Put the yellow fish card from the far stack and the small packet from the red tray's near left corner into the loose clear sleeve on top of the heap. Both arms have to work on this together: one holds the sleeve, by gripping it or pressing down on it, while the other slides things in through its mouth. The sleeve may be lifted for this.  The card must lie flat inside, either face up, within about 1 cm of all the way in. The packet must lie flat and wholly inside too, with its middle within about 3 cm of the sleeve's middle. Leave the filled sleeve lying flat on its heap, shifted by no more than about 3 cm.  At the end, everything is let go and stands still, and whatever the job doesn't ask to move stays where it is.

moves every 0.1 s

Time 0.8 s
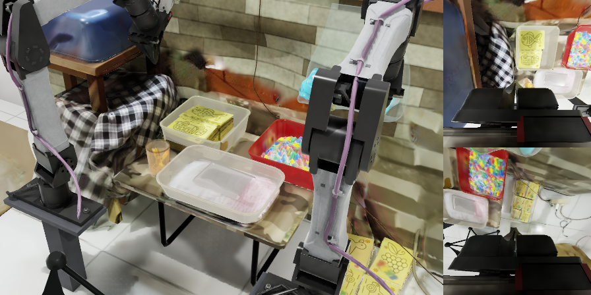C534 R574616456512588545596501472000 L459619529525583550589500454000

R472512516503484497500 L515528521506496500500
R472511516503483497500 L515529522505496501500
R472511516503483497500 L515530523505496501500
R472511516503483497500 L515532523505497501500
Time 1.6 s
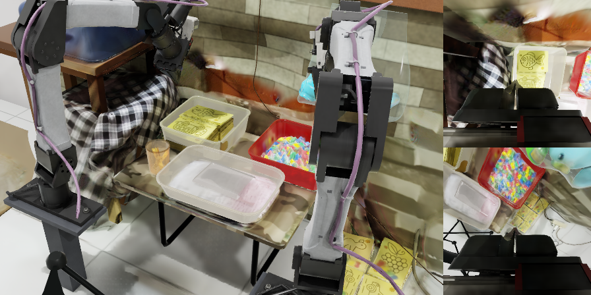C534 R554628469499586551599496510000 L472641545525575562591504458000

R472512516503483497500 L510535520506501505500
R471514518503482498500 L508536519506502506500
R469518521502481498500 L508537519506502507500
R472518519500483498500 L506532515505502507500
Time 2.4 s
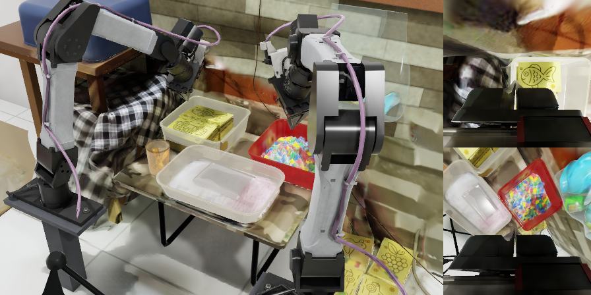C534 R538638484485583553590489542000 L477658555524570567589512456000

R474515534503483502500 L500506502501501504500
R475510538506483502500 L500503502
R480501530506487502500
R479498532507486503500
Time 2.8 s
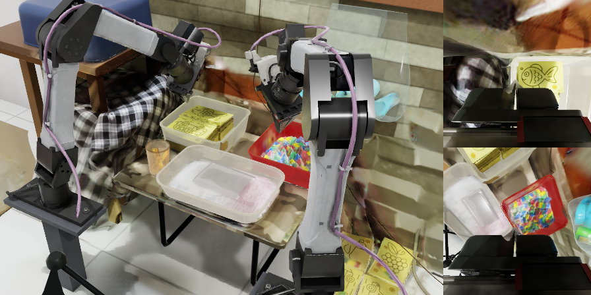C534 R532645493478583552584489553000 L476659555523570567589513456000

R477497537508485503500
R474501543508484503500
R478502531506486503500 L501498501
R477501532506486503500 L502497501
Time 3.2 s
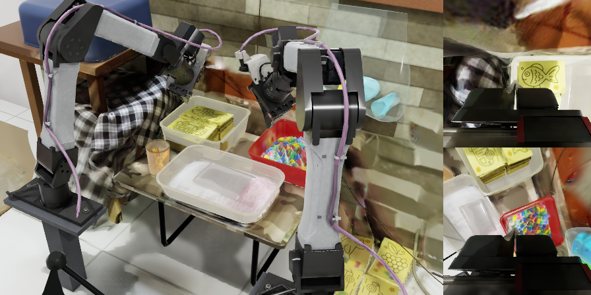C534 R527648503471580552577488563000 L476660555522571567588515456000

R476499536507485503500 L502497501
R472501543508484503500 L502497501
R477501532506486503500 L501497502
R476501531505486503500 L501497502
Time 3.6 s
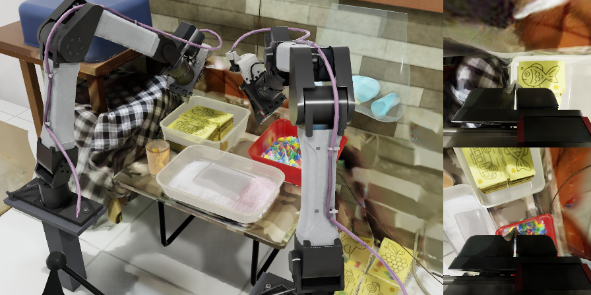C534 R521651513464578551569486571000 L476660555522571567588515456000

R473499535506486503500 L501497501
R469502540506484503500 L501497501
R474504528504487503500 L501498501
R476503524503488503500 L501498501
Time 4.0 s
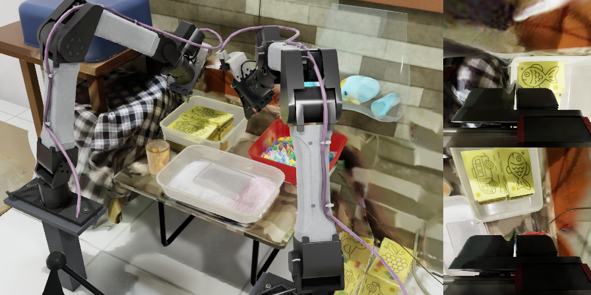C534 R515654523457576548561485578000 L477660555522570568588515456000

R478500523503489503500
R477498525504489503500
R478500521503490503500
R481500517502491503500
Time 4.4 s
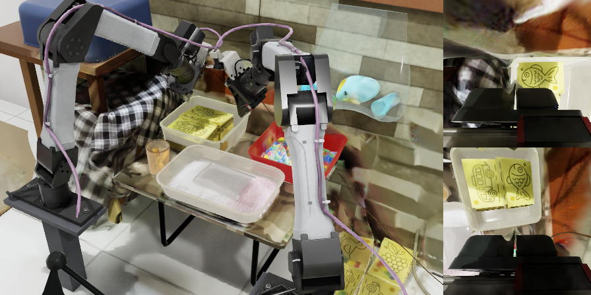C534 R511656530453576546555485582000 L477659555522570568588515456000

R484499514502493503500
R485498512503493503500
R486498511502494503500
R486498510502494503500
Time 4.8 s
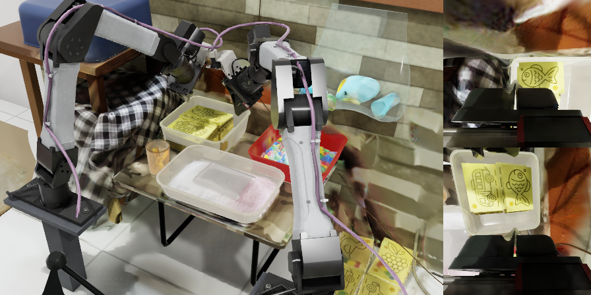C534 R509656532451575544552485584000 L477659555522570568588515456000

R486499510502494503500
R486500510502494502500
R487499508502495502500
R488498506502496503500
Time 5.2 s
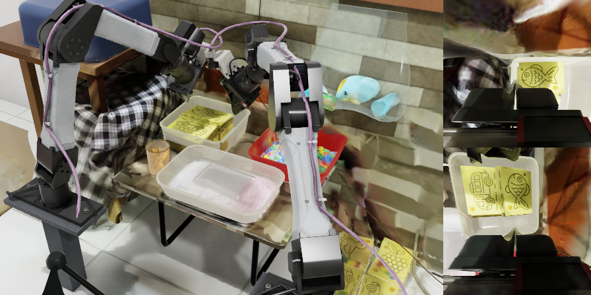C534 R507657535450575543550484585000 L477659555522570568588515456000

R490497503501496503500
R491497503501497503500
R492497503501497502500
R492498503501497502500
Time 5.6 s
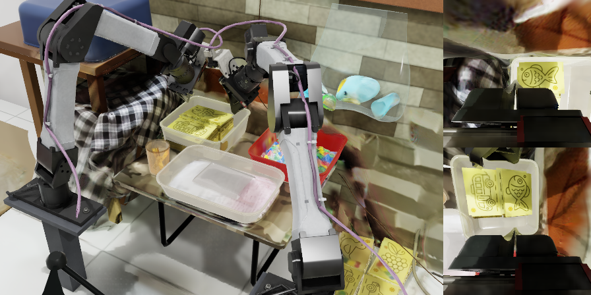C534 R506657535449574543549484586000 L477659555522570568588515456000

R493499502501497502500
R495500501
R497499501
hold
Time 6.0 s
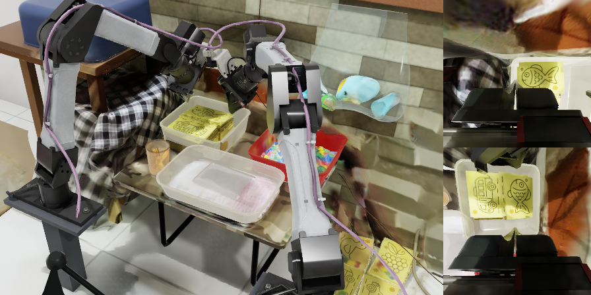C534 R505657536447573542548485587000 L477659555522570568588515456000

hold
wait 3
R500503500 L499502500
R500506500 L499504500
R499511501 L499508499
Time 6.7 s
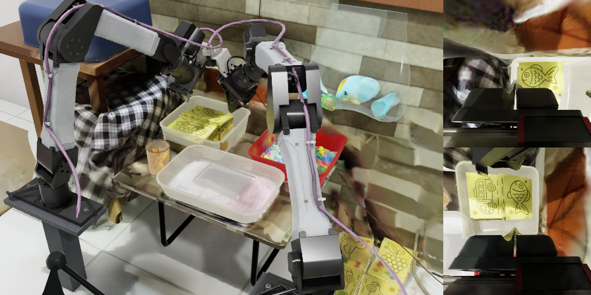C534 R504656536446572543548484586000 L477659555522570568588515456000

R499516500 L499511498
R500523497 L497515497
R500526496497500499500 L495520495
R500525496497500499500 L493523493
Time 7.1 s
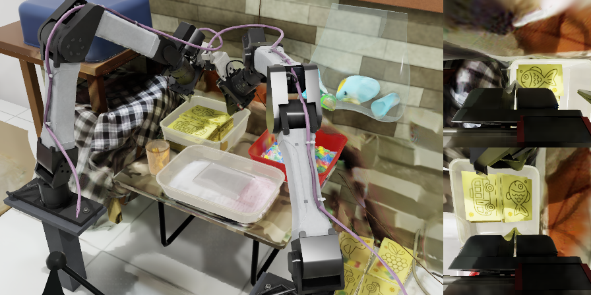C534 R504659537446572544547483586000 L478660556523568569589514456000

R500523497497500499500 L494523493
R500520496497500499500 L494519493
R500520497497500499500 L495517494
R500519497 L495516494
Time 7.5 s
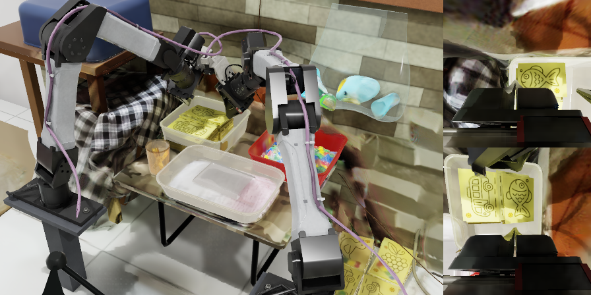C534 R503662538446572544547483587000 L477662556523569569589515456000

R499520498 L494516494
R500518497 L494515494
R500519497497500499500 L494514494
R500519498497501499500 L495513494
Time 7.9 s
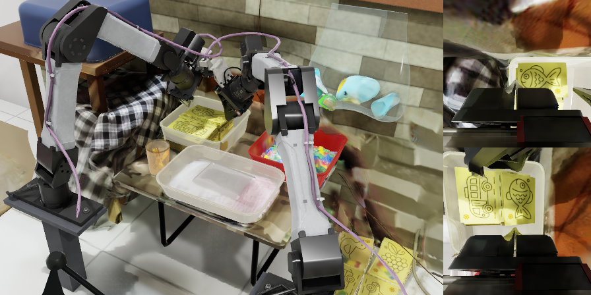C534 R502665538446572543547483587000 L477663556523569569589515456000

R501517498 L495513494
R501513497 L495512494
R502509497 L496510495
R502509497 L498505498
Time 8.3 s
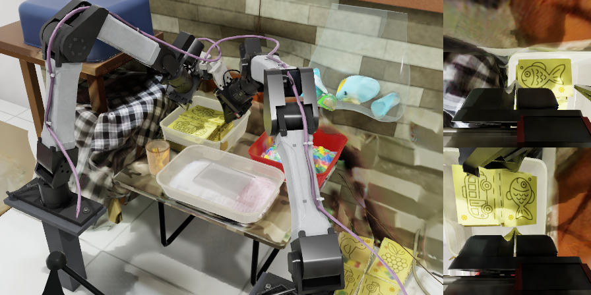C534 R502666538446572543546483587000 L476666554522570568588515456000

R502509497 L499502499
R502509497
R502507497
R502504498
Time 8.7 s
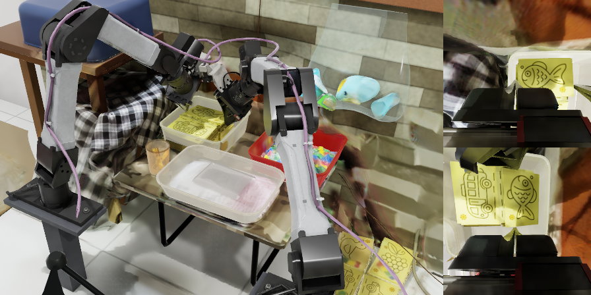C534 R502668538446573542546484587000 L476666554522570568588515456000

R502502499
R502502500
hold
hold
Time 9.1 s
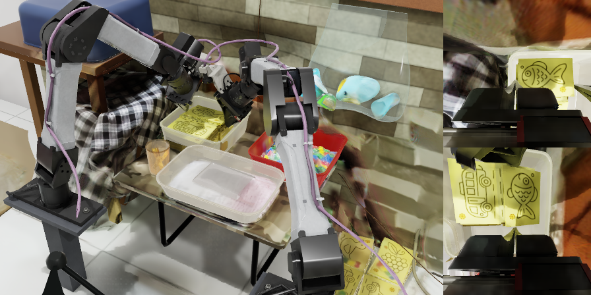C534 R502669537447574542547484587000 L476667554522570568588515456000

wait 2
L501501500
L501502500
L501503500
L500504499
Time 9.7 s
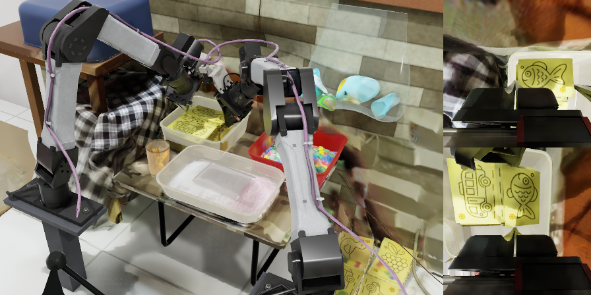C534 R503669537447574542547484587000 L476667554522570568588515456000

L500504499
L500503500
L500503500
L500503500
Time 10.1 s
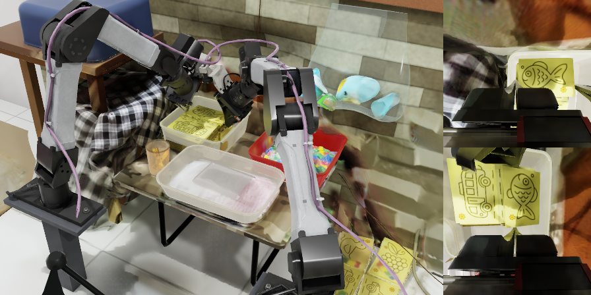C534 R503669537447574542547485587000 L476667554523570568588515455000

L499502500
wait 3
L499498501501499500500
L499496501501499499500
L500492501502500498500
L500488501503500498500
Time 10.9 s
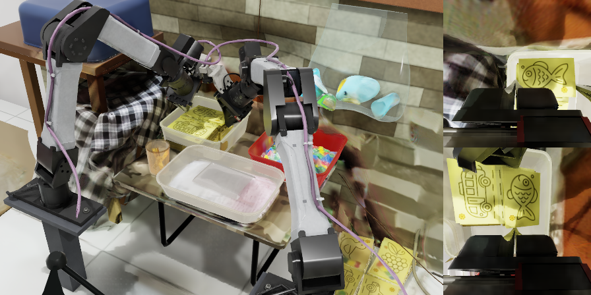C534 R503669537447574542547485587000 L476667554523570568588515455000

L500486501503500498500
L501483501502500498500
L502484501501500499500
L503485501500500500500
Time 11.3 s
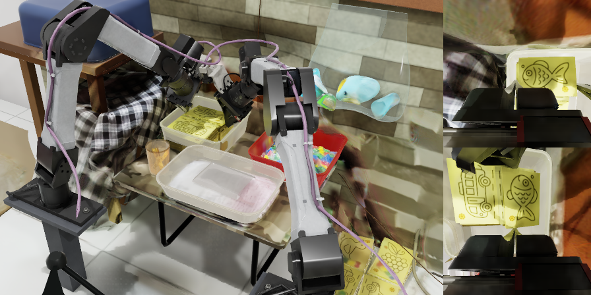C534 R503669537447574542547484587000 L476668554523571567588515455000

L504484503
L505483505503500498500
L506483506503500498500
L505483506503500498500
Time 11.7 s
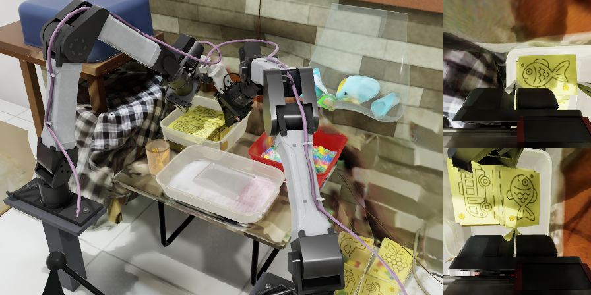C534 R503669537447574542547484587000 L476668553521572566588515455000

L506483506503500498500
L505485506503499498500
L503489504
L501493502
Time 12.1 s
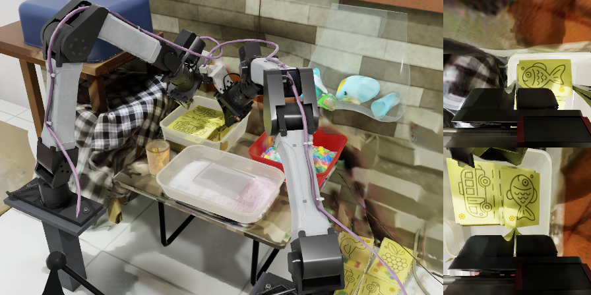C534 R503669537447574542547484587000 L477665555522571567588515455000

L501496500
L501496500
L501496500
L501496500
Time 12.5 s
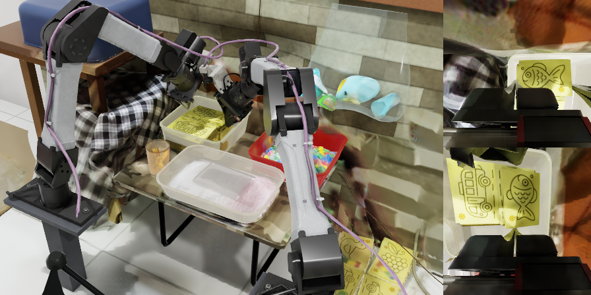C534 R503669537447574542547484587000 L477665555522571567588516455000

L501497500
L500497500
L500497500
L500497500
L500498500
L500498500
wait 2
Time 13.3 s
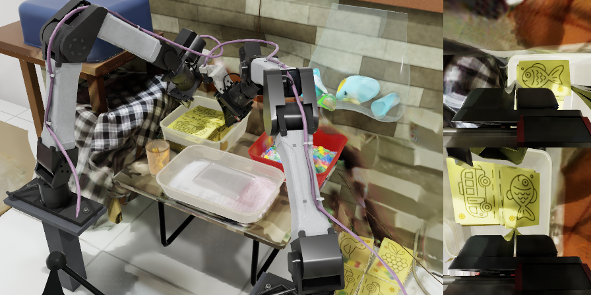C534 R503669538447574542547484587000 L477664555522570568588515455000

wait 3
L501500499
L501500498
L502502497
L502503497500499500500
L501506497
L499509498
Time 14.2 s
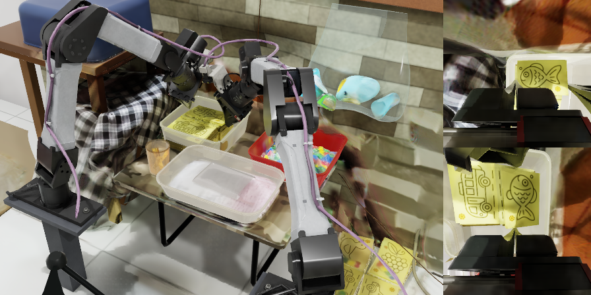C534 R503669538447574542547484587000 L478664554522570568588515456000

L498511498
L497514497
L496515496
L495516494498500502500
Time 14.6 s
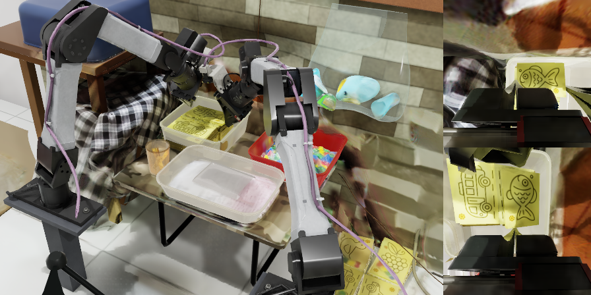C534 R503669538447574542547484587000 L479663555523568570589514457000

L495516494498500503500
L494516494497500503500
L495515494497500503500
L494515495497500503500
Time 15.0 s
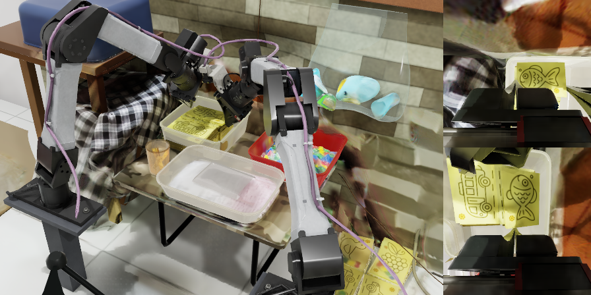C534 R503669538447574542547484587000 L478664554523568569589514457000

L495514495498500502500
L497511497
L498508498
L498507498
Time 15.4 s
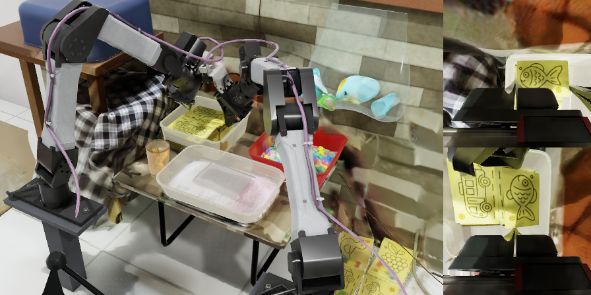C534 R503669538447574542547484587000 L478665554522568569589515457000

L498507498
L498507498
L498507498
L499504498
L499500498499501501500
L499497499500501500500
L499495500
L498496500499501501500
L497497501498501502500
L498496501
L500495501
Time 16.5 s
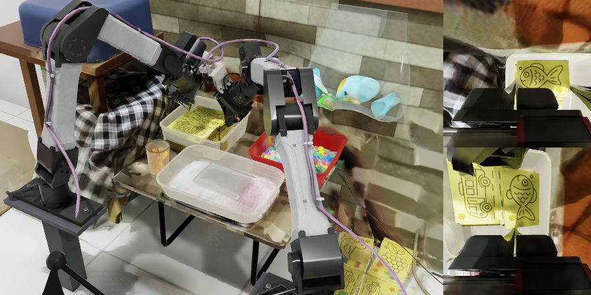C534 R503669538447574542547484587000 L478665554522569569589515457000

L501496501
L501496501
L501496501
L501496501
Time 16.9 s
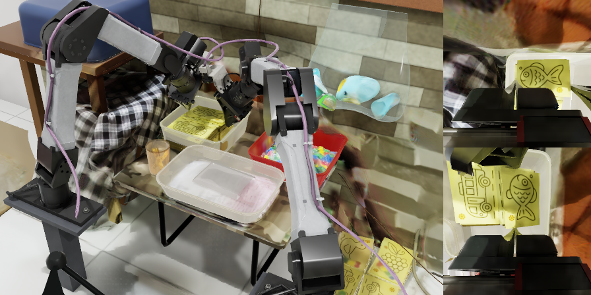C534 R503669538447574542547484587000 L477665554522569569589515457000

L502496502
L502496502
L502496503
L502497503
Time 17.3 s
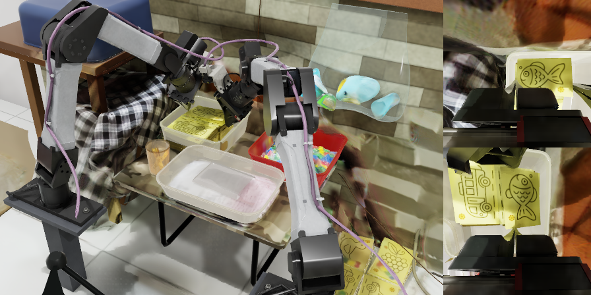C534 R503669538447574542547484587000 L477665553521570568588516456000

L502497503
L502497503
L501497503
L501497503
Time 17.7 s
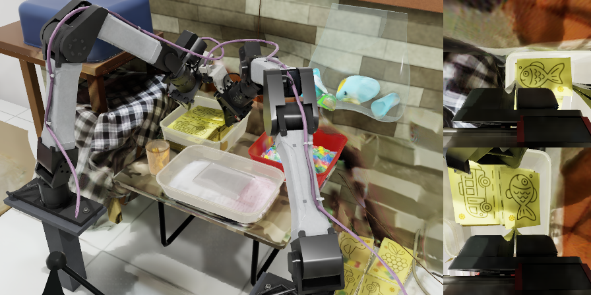C534 R503669538447574542547484587000 L477665553522571567588516455000

L501498503
L501498502
L500498502
L500499502
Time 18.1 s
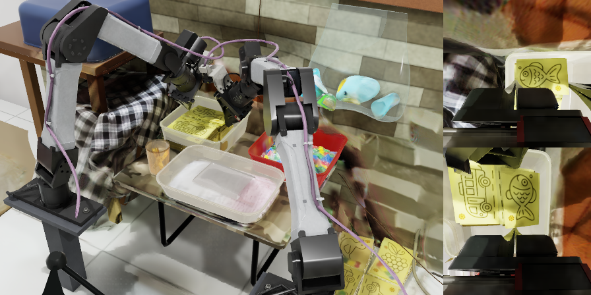C534 R503669538447573542547484587000 L478664553522571567588515455000

hold
L498499502
L496499502501498499500
L496499502
L497500501
L497500499
